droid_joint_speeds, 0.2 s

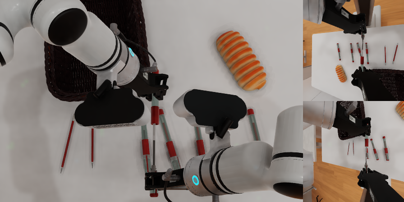R joints 40 97 -126 -114 61 78 73, 213 3 139, -1 46 -89, 3 -89 -46, 13. L joints -76 -90 -40 -63 84 -65 131, 373 8 139, 0 -34 -94, -1 94 -34, 12. Camera 150 -2 848, 28 2 -96, 2 -100 -1

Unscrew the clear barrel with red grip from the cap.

[-0.81, -0.23, 0.09, 0.04, 0.33, -0.74, -1.00, 1.00, -0.16, -0.07, 0.00, 0.39, -0.03, -0.15, 0.20, 1.00]
